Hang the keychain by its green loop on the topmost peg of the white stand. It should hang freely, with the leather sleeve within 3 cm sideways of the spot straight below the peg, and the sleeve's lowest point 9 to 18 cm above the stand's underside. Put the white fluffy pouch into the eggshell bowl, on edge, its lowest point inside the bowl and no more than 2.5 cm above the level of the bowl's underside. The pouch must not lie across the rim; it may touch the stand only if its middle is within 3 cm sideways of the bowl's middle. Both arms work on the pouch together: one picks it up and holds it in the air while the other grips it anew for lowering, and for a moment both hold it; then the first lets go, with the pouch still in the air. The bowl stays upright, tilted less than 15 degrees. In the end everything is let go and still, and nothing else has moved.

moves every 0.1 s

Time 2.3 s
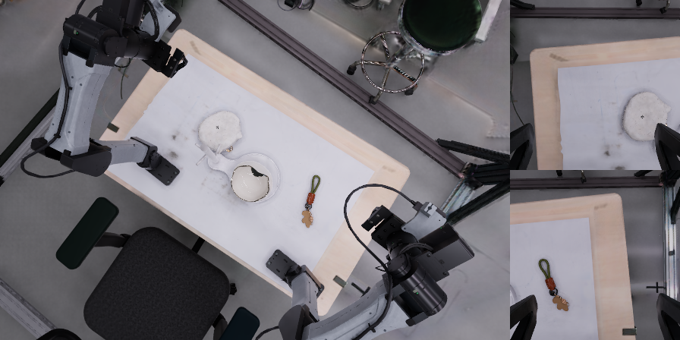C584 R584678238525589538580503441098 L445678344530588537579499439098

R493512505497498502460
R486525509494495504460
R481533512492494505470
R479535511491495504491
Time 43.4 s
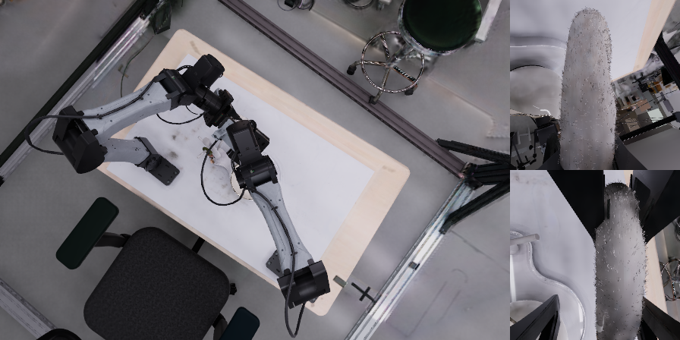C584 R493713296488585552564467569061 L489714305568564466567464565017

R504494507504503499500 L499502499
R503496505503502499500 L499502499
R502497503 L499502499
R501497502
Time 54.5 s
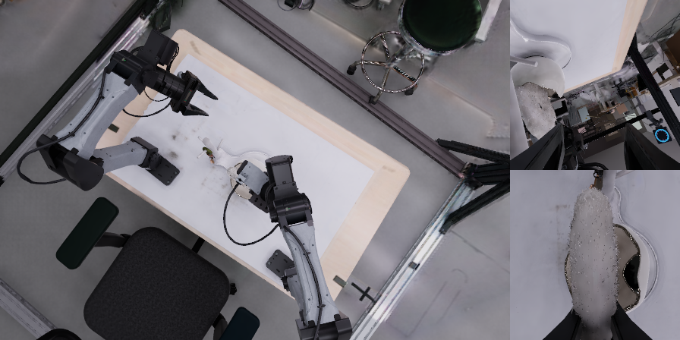C584 R500711261458588522554505584017 L469698314575563477554462575050

R500503503504501501500
R500503503504501501500
R500500503504501501500
R500500503504501501500
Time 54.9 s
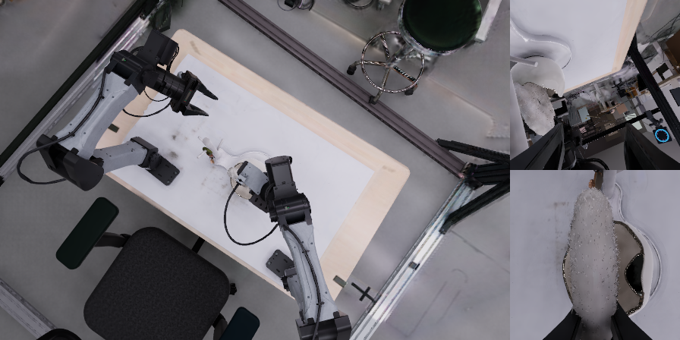C584 R500714261458588522554505584017 L469698314575563477554462575050

R500501503504501501500
R500503503504501501500
R500504503504501501500
R500504503504501501500
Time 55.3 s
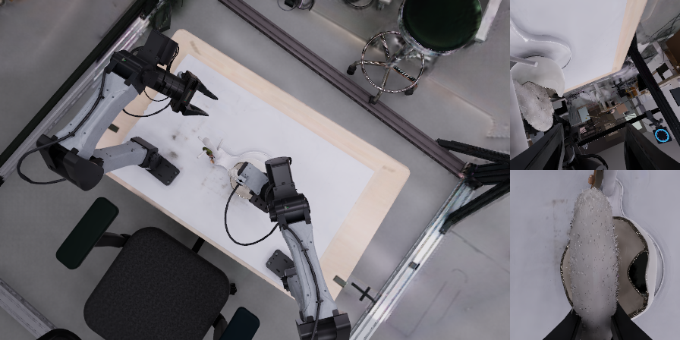C584 R500717261458588522554505584017 L469698314575563477554462575050

R500503504504501501500
R499500504505501501500
R499500505505501501500
R499501504505501501500
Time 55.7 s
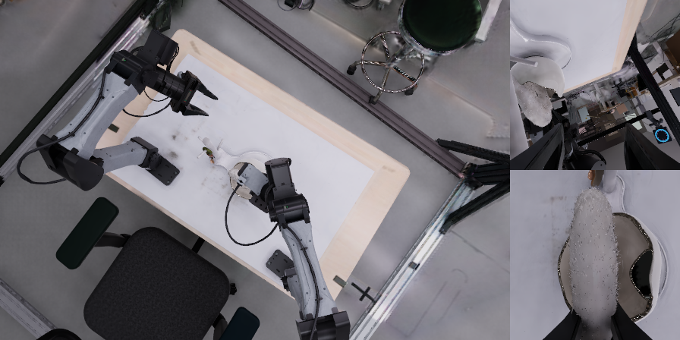C584 R500720261458588522554505584017 L469698314575563477554462575050

R500502504504501501500
R499503504504501501500
R499502505504501501500
R499503505504501501500
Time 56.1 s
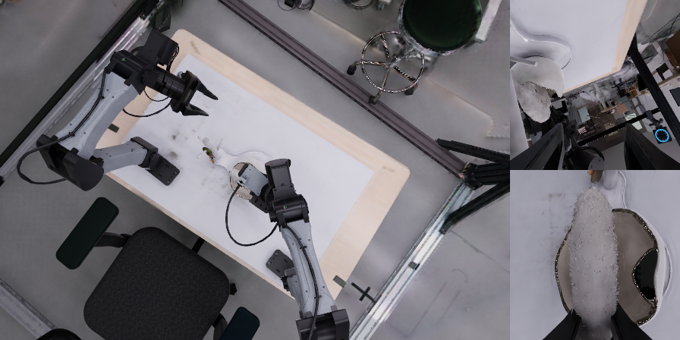C584 R500722260458588522554505584017 L469698314575563477554462575050

R499502505504501501500
R499503505504501501500
R499504505504501501500
R499503505504501501500
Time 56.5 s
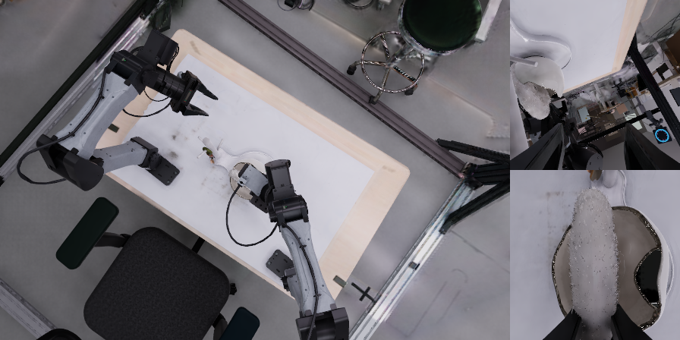C584 R500724261458588523554504584017 L469698314575563477554462575050

R500500500500500500500
R500500500
hold
hold
R500500500500500500535
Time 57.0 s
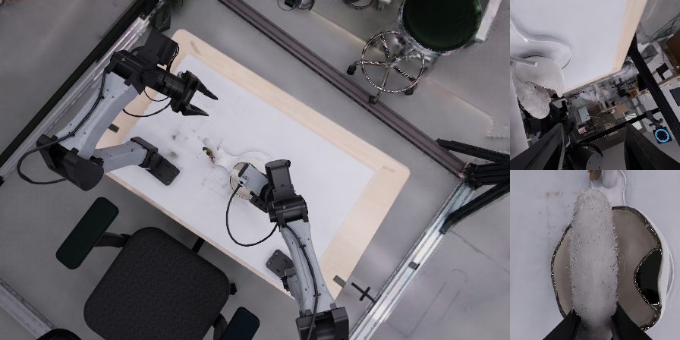C584 R500724261457588523554504584024 L469698314575563477554462575050

R500500500500500500535
R500500500500500500521
hold
hold
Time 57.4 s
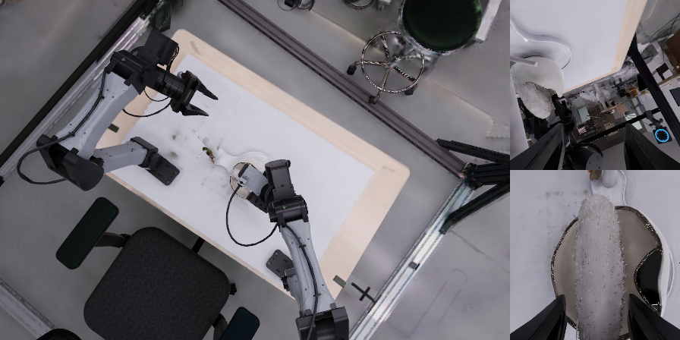C584 R500724261457588523554504584051 L469698314575563477554462575050

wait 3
R503486498
R506472496
R509459496
R510452495
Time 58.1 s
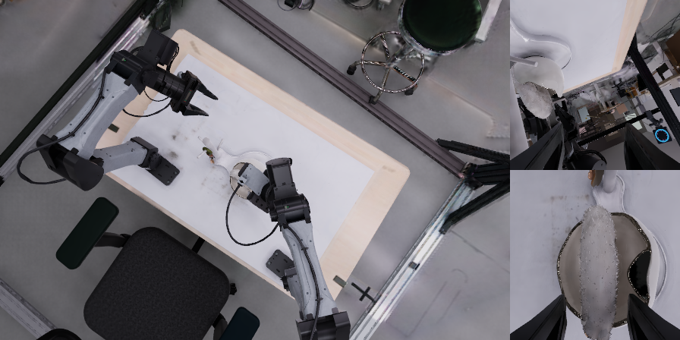C584 R500717261458588522554504584051 L469698314575563477554462575050

R512452491
R512453487
R510468487
R507482488
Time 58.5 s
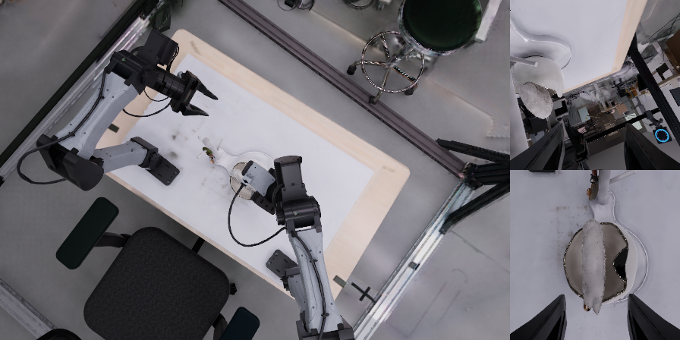C584 R503705260457587524554503584051 L469698314575563477554462575050

R504494489
R503496493
R502495497
R502494499
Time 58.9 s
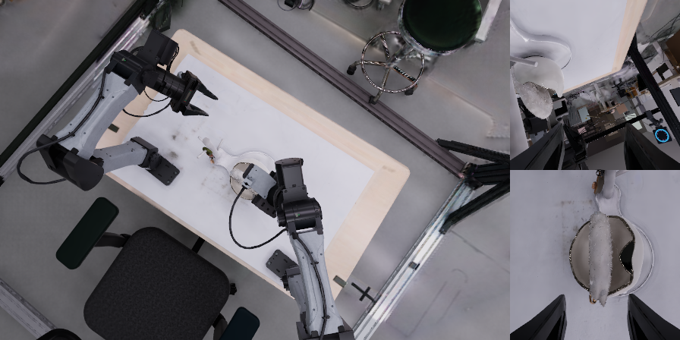C584 R504704258458588521553505584051 L469698314575563477554462575050

R501495500
R500497501
R500498501
R500499502
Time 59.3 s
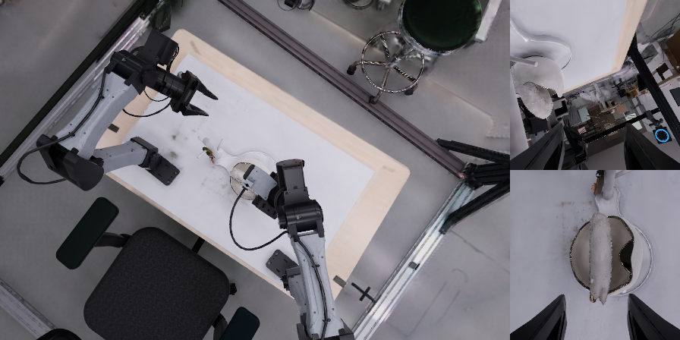C584 R504704258457588522553505584051 L469698314575563477554462575050

R500499502
hold
hold
hold
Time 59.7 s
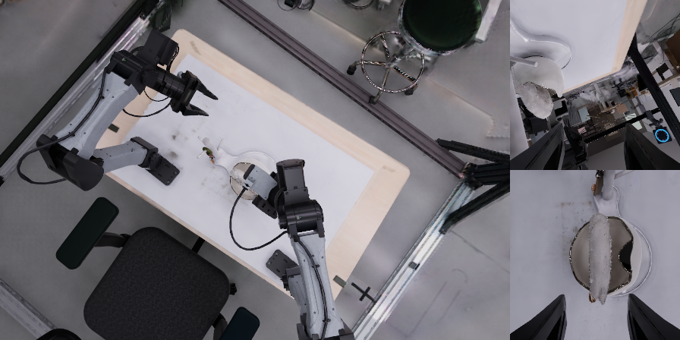C584 R504703258457588522554504584051 L469698314575563477554462575050

hold
hold
hold
hold
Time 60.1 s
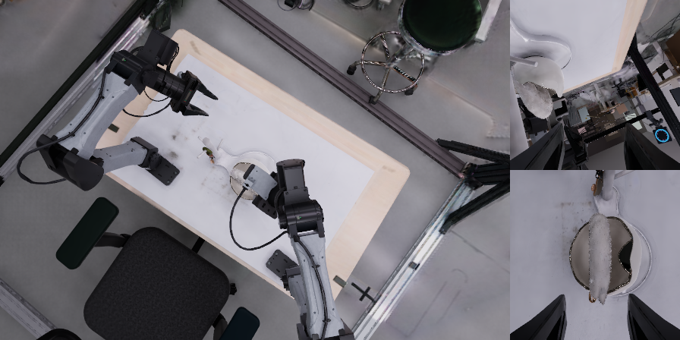C584 R504703258457588523554504584051 L469698314575563477554462575050

hold
hold
hold
hold
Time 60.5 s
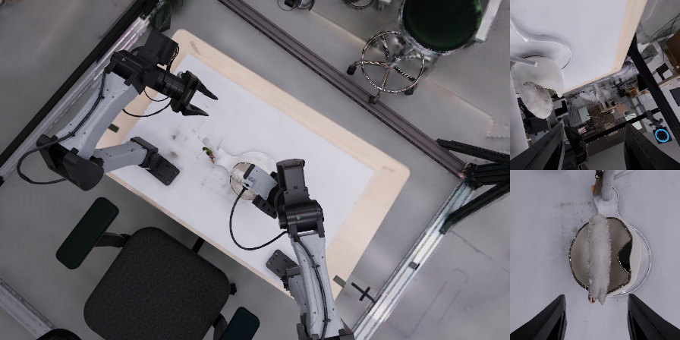C584 R504703258457588523554504584051 L469698314575563477554462575050

done
